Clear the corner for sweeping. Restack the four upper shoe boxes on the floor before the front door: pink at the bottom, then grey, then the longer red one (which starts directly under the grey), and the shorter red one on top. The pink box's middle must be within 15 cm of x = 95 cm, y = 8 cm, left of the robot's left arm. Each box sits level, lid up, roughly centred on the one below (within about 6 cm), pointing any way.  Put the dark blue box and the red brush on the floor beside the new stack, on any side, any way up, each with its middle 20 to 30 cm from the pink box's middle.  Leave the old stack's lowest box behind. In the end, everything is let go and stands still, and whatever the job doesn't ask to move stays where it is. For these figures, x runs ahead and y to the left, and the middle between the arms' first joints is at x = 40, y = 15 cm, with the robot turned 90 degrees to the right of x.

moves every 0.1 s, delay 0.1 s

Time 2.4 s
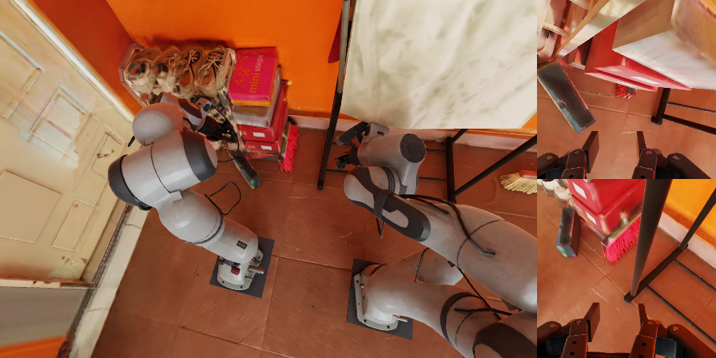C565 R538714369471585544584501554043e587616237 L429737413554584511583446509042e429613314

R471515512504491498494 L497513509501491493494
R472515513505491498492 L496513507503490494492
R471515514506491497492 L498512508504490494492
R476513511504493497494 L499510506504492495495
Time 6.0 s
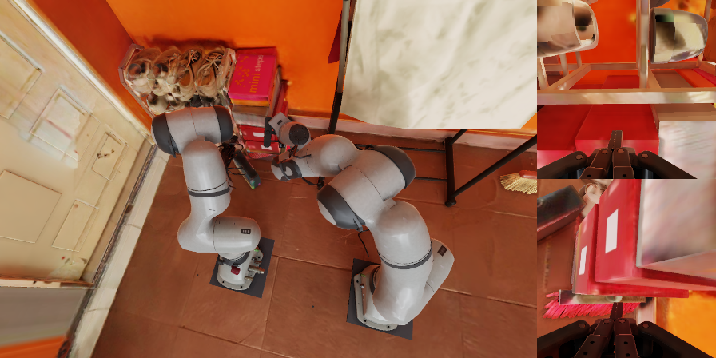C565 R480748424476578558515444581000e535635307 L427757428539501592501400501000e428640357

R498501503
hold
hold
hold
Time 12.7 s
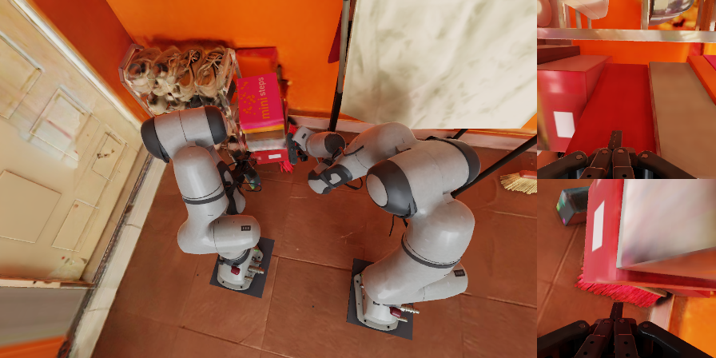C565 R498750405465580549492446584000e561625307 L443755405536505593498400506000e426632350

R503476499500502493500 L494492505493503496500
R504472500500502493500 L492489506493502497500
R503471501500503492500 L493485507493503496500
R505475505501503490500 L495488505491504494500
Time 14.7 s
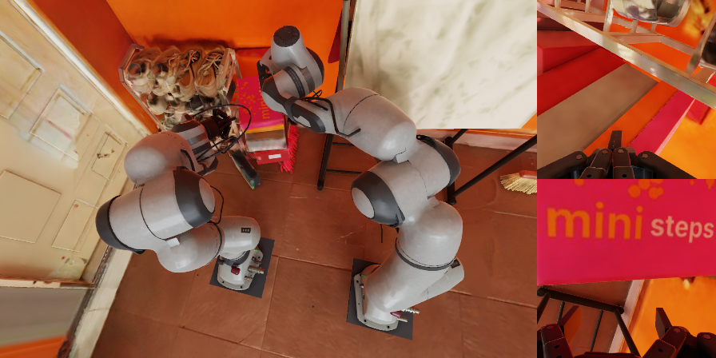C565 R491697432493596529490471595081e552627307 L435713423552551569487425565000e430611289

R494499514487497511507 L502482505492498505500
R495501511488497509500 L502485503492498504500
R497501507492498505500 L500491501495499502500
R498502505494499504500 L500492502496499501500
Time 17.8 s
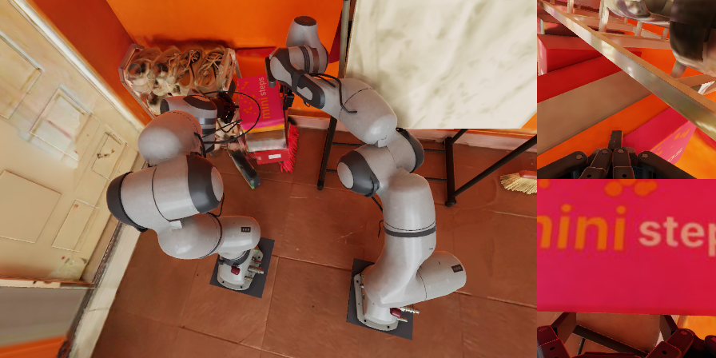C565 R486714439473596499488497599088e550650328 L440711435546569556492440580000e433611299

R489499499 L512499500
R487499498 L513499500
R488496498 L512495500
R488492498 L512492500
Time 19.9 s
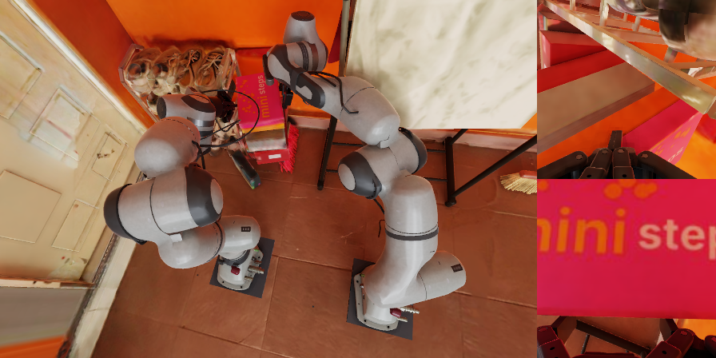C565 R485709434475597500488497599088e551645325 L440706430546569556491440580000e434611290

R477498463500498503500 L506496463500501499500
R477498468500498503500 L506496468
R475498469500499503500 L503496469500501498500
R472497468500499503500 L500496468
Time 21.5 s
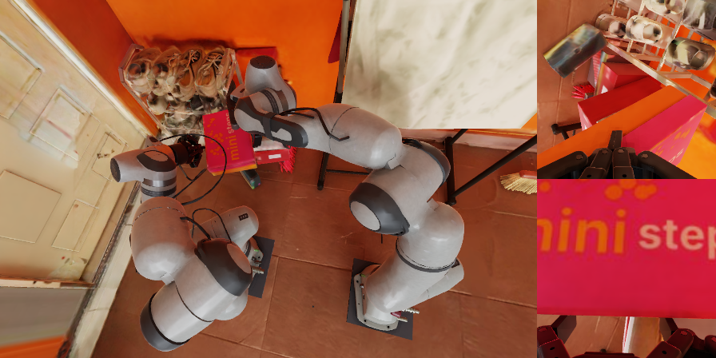C565 R455709391474597497481497598088e548625302 L410706384541569560485440579000e449624253

R462506481500499503500 L490505483501502497500
R464512483500499503500 L492512486500502497500
R466517485 L494519489500503497500
R468517487 L495519491500503497500
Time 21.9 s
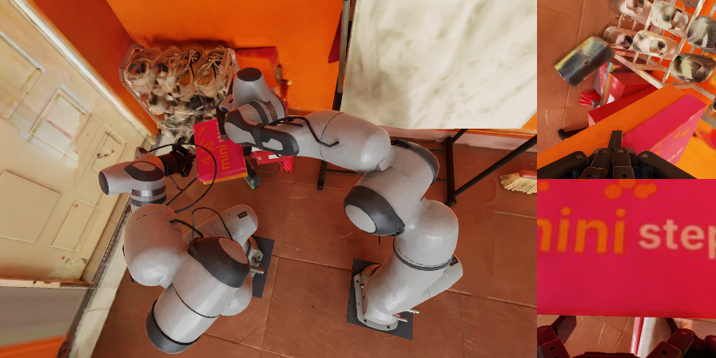C565 R445714384474596496479498598088e545627302 L400711376540569561484440579000e449623254

R471520489 L498522493501502497500
R474523491501500503500 L501525495501502497500
R474527491 L502530495501502497500
R474527491 L501530496501502497500
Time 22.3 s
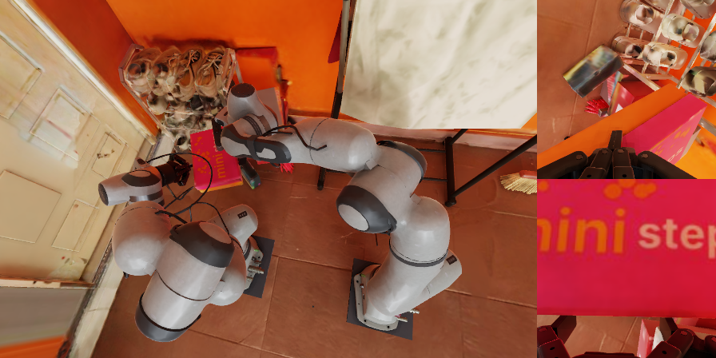C565 R439724381474596496478498598088e541630305 L394721372540569561483441579000e443619261

R474525492 L501528497501502497500
R474526491501500502500 L502529497501502497500
R474528492 L501530498502502498500
R474526492 L501530498502502497500e475491535
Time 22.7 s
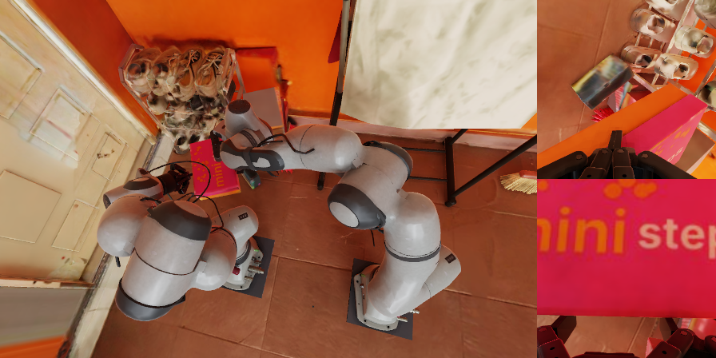C565 R434737378474597497478498598088e537634308 L389734369539569561483441579000e434615270

R474525492500500503500 L502530497502502497500e476492539
R474526492500500503500 L501530498501502497500
R473526492501500503500 L501529499502502497500
R473525491 L501528498502502497500
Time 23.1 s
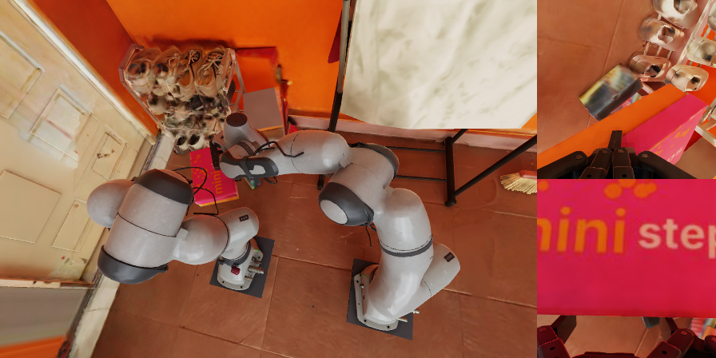C565 R429750375474596496478498597088e533640311 L384747366539569561482441578000e424612286

R473526491 L500529498502502497500
R473526492 L500529499502501497500
R473526492 L500529499502501497500
R473526492501499502500 L499529498501502498500
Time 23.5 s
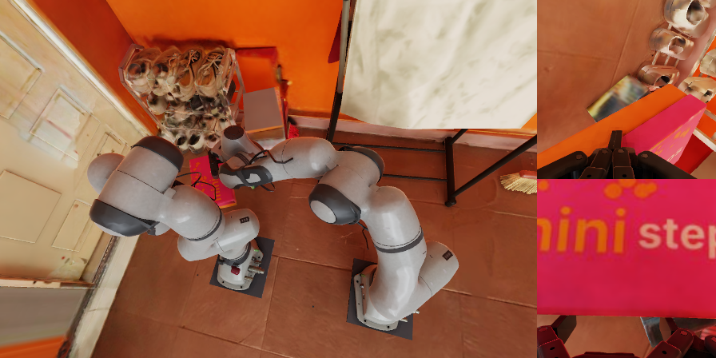C565 R423763372474596496477498597088e527647313 L379760363539569561482440578000e415615308

R472525492 L499529498502502497500
R473525491 L499528498502501497500
R473526491 L499529499502501497500
R473526492 L498529499
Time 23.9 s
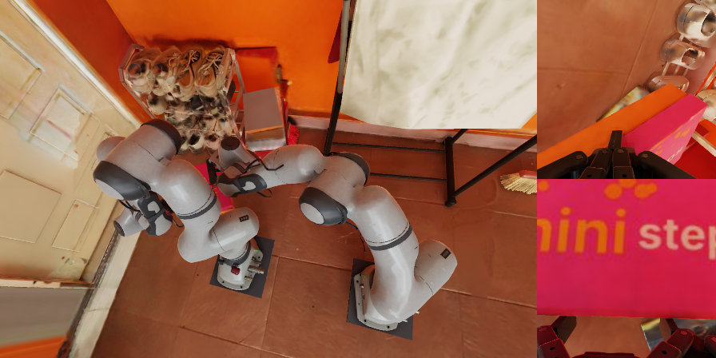C565 R418775370474597496476497597088e521656315 L373772360539569561481441578000e406624328

R473525492 L498528499502501498500
R472526491 L498529498502501498500
R472525491 L498529499
R472525491 L498528499502501498500
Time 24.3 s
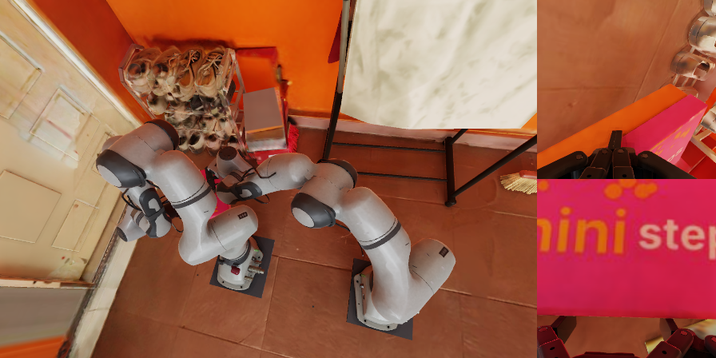C565 R412788367474597496476497597088e516666315 L368785358539569561481441578000e396635338

R472525491500499503500 L497529499502501498500
R472525491500499503500 L497529499502501498500
R473524491 L498528499502501497500
R472525490 L497529498502501497500
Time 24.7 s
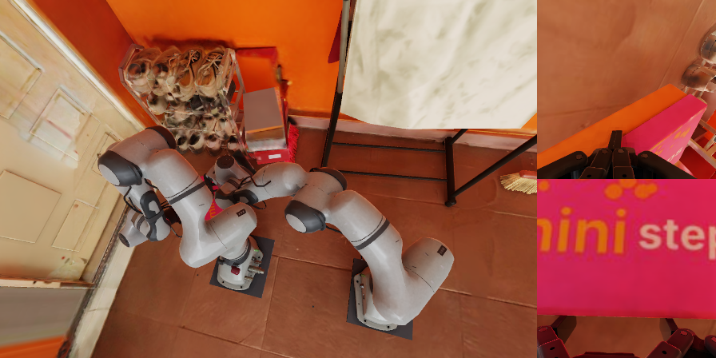C565 R406801365474596496476498597088e511679315 L362798355538569562480441578000e387648343

R472525491 L497529499
R474522492 L499526500
R477522493 L502526501
R479520493 L504523502
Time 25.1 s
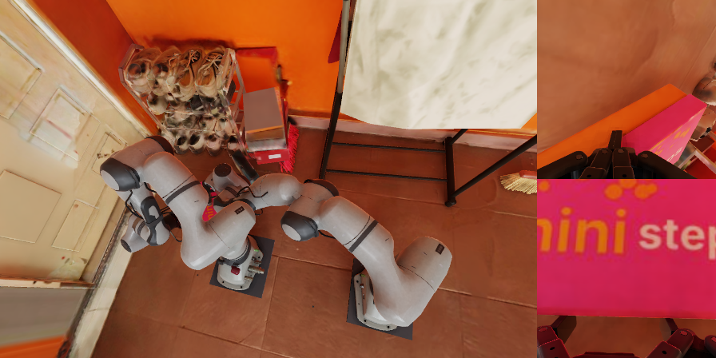C565 R400813363474596496475498597088e507694312 L356810353539568562480441578000e379660344

R482514494 L506518502
R484510495 L508514503
R486506495 L510511504
R488503495 L511508504
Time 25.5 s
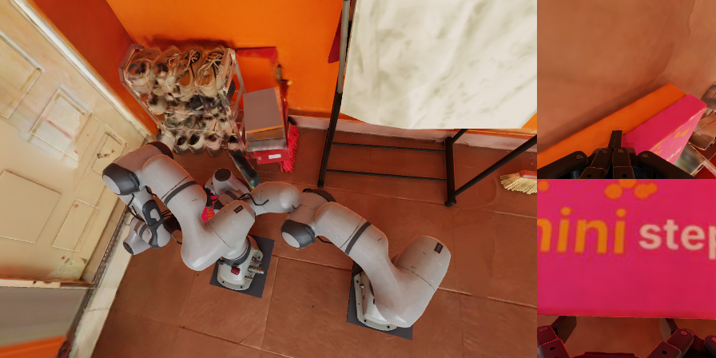C565 R398821362474596496476498597088e506705309 L354818352539568562480440578000e375668344

R490501496 L510505503501501499500
R492498497 L508501503
R495498499500499501500 L504500502500500500500
R497498499 L501499501
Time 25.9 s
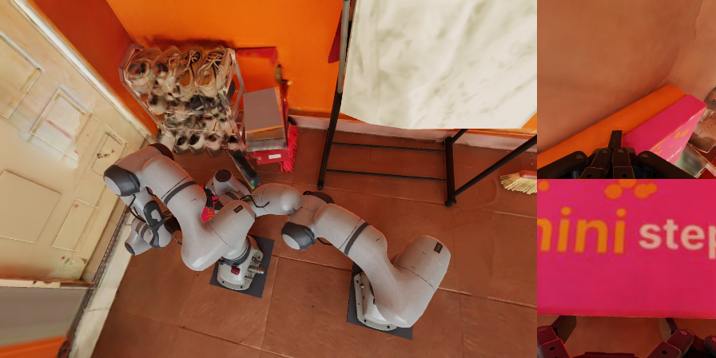C565 R398823362474596496475497597088e506708309 L354820352539568562480440578000e374670344

R498498500 L499499500
R500499500 L497499499
R502499501 L494499499500500501500
R503499501500500500500 L493499499
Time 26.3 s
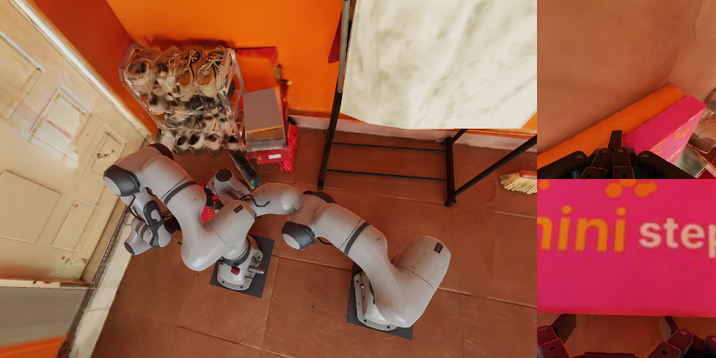C565 R398823362474596496475497597088e507708309 L353820352539568562480440578000e374670344

R503499501 L494499499
R502499500 L495499499
L497500499
L497500499
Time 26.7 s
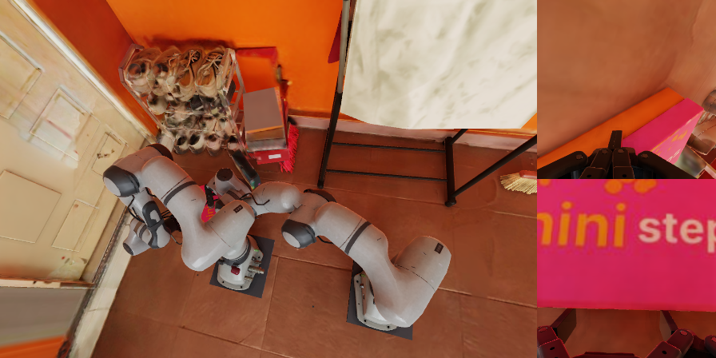C565 R399823363474596495475498597088e507707310 L352819352538568562480440578000e374670344

hold
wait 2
R501497501 L497493500
R502493502 L496488501
R505483506500501499500 L496473504499500501500
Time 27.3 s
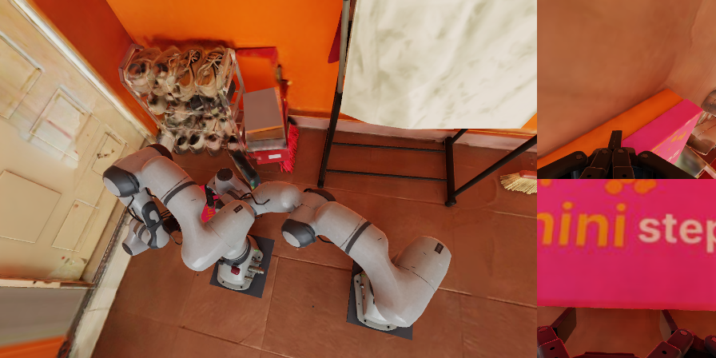C565 R400822363474596496475498597088e507704310 L351819352538568563480440578000e375668344

R508476508 L498464507498500502500
R511464510500502499500 L503452510497499502500
R512458510500502499500 L508449512497499502500
R514453512501502498500 L514448513498498502500
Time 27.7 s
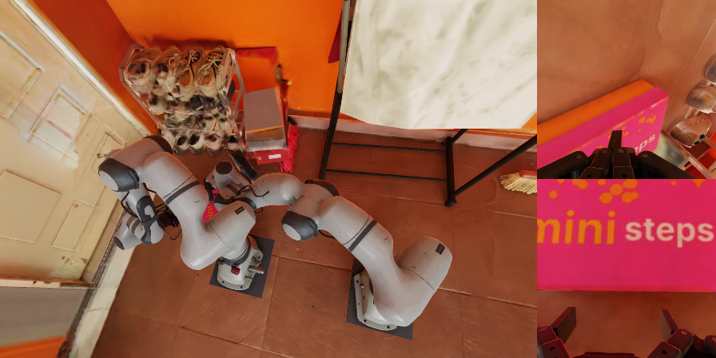C565 R402810367474597496477497597088e508692313 L350803355536570561480441579000e381655343

R514452512501502497500 L518450515498498502500
R515452513501502497500 L521454515498498502500
R515451513501502498500 L521456516498498502500
R516451514501503498500 L522459516499497501500
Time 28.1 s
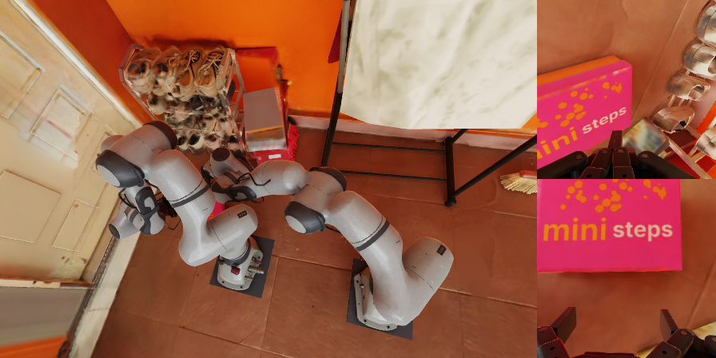C565 R407789373477597499479496598088e512674315 L357783362533572561480442579000e396635337

R517451513500502498500 L524461515499497501500
R517452514500502498500 L525465515498498501500
R517452515500502498500 L526466516498498502500
R519454516 L527468517498498502500
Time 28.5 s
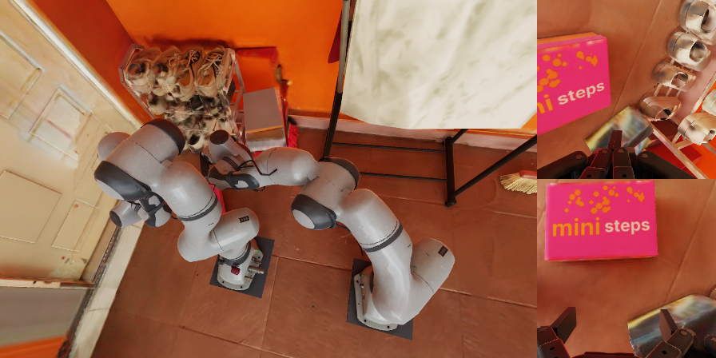C565 R414768379479598500483496598088e517660314 L366768369530574561478443579000e410620323

R519454515500502498500 L528469517498498502500
R521455516 L530470518497499501500
R521455517500501499500 L531472519497499501500
R519463515 L528477517497500502500
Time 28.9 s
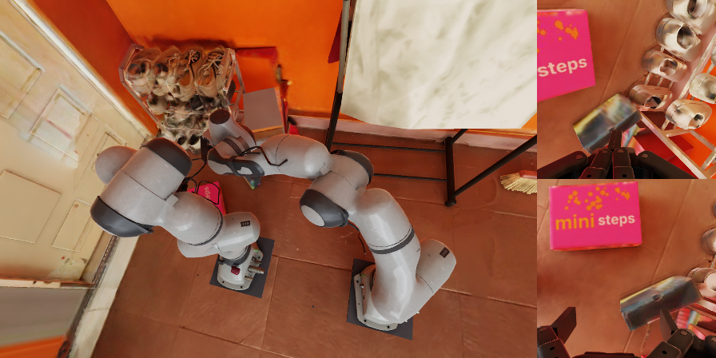C565 R422749387481598502485495599088e523651313 L377755377527576559477445580000e420613302

R518470513500501499500 L524481514497500502500
R514477511 L520485512497500501500
R515476512 L521485513497500501500
R518474514499501500500 L523484514497501502500
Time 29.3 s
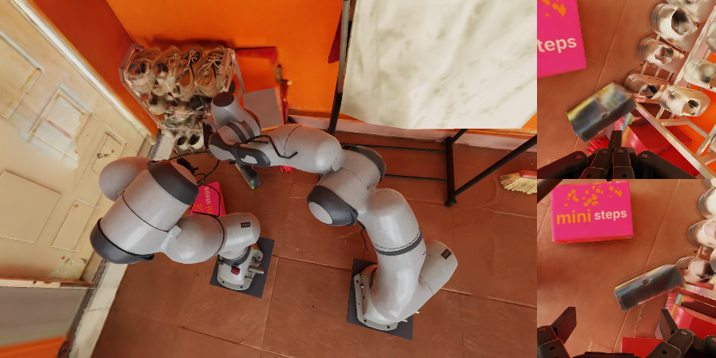C565 R429736392482598502486495599088e528645312 L387747383526578556478448583000e425612289

R516479512 L521486512498501502500
R516480512 L520486512498500501500
R517480513500501500500 L522486513497501501500
R517481512 L520487514497501502500
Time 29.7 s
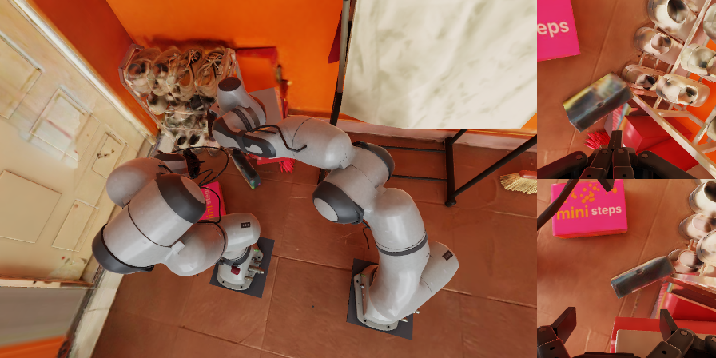C565 R436727398482598502487496599088e531642313 L395741389526581553480450585000e428612284

R519482512499500501500 L519488513497500502500
R519484513 L521487514497501502500
R519485514499501500500 L521487514497501502500
R521485514 L520487515497501502500e512499501
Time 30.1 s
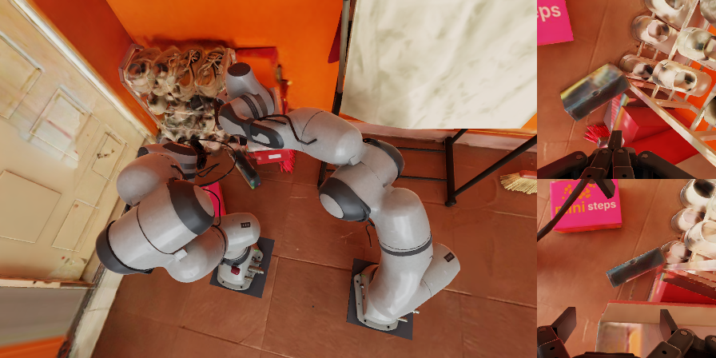C565 R444720404481598501488496599088e535640313 L404736395525583549483454587000e432612282

R521486514499500501500 L521488515496501502500
R522488515 L521486516496501501500
R525489516498501501500 L520487516497501501500
R524492516 L520488516497502502500
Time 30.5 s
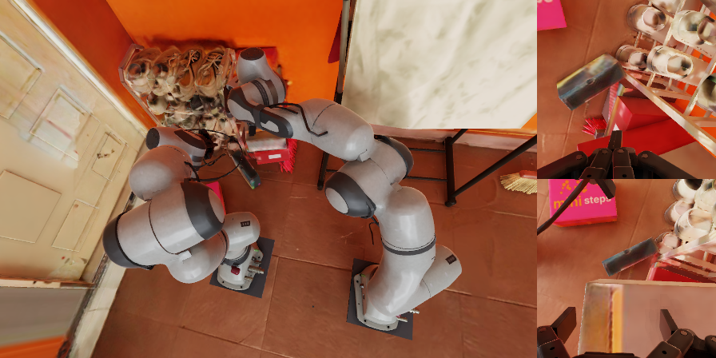C565 R453714410480598500489497599088e539639315 L412730402524586545485457589000e435612283

R525492518 L523487519496502502500
R528495519 L522488519496501502500
R528498518499500501500 L520489518496501501500
R529499519 L521488519497501502500
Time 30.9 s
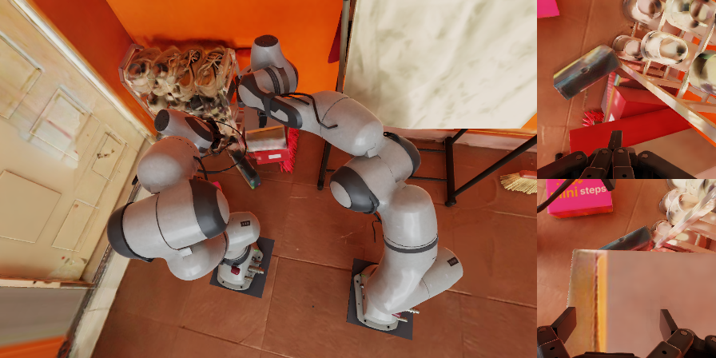C565 R464712417480598500490498599088e543639317 L422725409523589540489462592000e437611285

R530501520499501501500 L520488520497501502500
R529503518 L518489519497501502500
R525505516 L517490517497501501500
R525506516 L515490516
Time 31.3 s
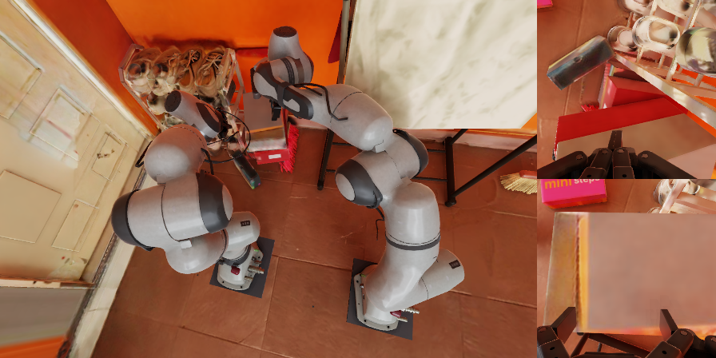C565 R477712425479598499491499600088e547640320 L430720417521591536491465593000e439611290

R522506514499501500500 L513492514498500501500
R519507512 L511494511
R511504508 L507496508
R509503506 L505496506499500501500
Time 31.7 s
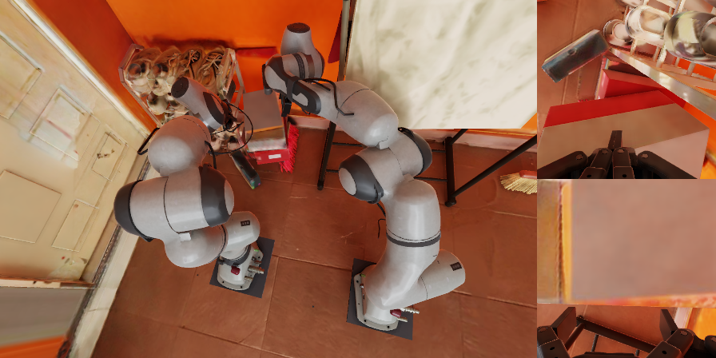C565 R486715430478598499492500600088e550642322 L435717423521592534492467594000e439611293

R509503506 L505497505
R510504507 L506496507
R507503506 L504498505
R505502504 L503499503
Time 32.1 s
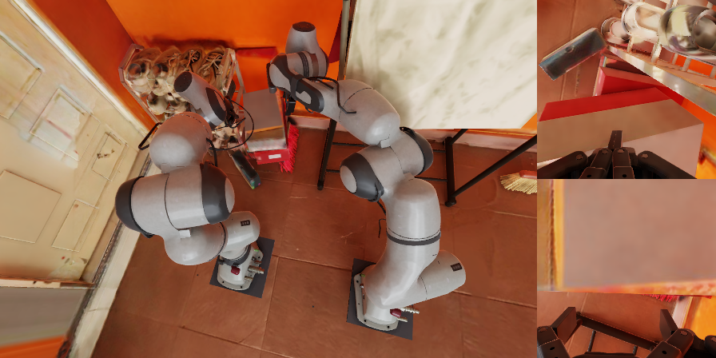C565 R489716433478598499492499600088e551643323 L437716425520592533492468594000e439611295

R504501503 L502498503
R505502503 L503498503
R505503503 L503499503499500500500
R505503503 L503499503
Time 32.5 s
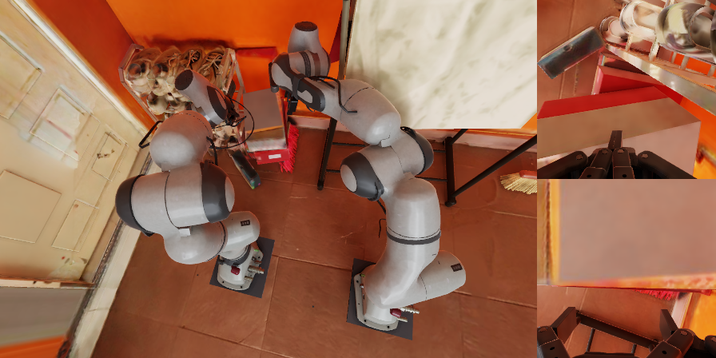C565 R491717434479598499492500600088e551643324 L438715426520592533492468594000e439611296

R503502503 L501499502
hold
hold
hold
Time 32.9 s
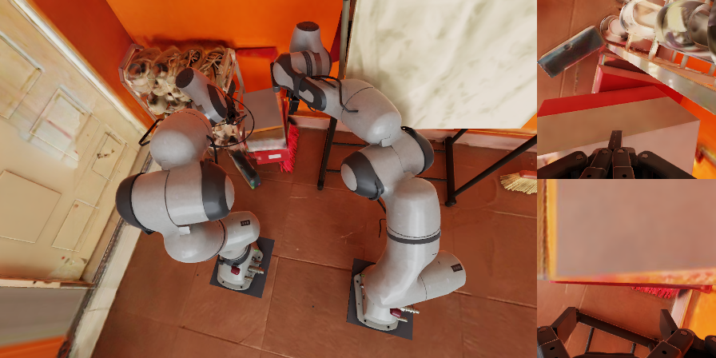C565 R492718434478598499492500600088e552644324 L439715427520593532492469595000e439611296

hold
R499503500 L501503501
R499506500 L501505502
R497513500 L502512505
R496518501 L502518507
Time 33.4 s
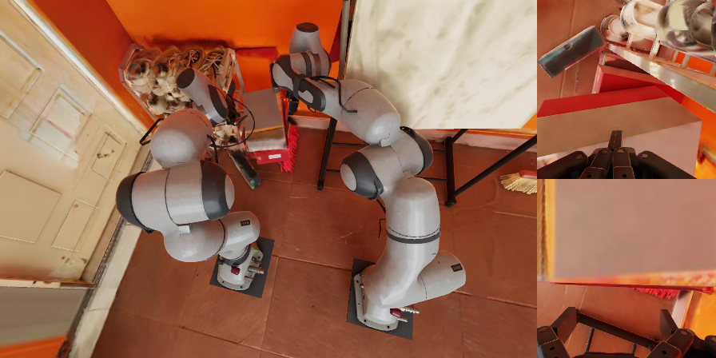C565 R492719434479598498492500600088e551644325 L439716427520593532492469595000e439611298

R495522500 L504522509
R495522500 L505522509
R494517500 L507515508
R492512500 L507510506
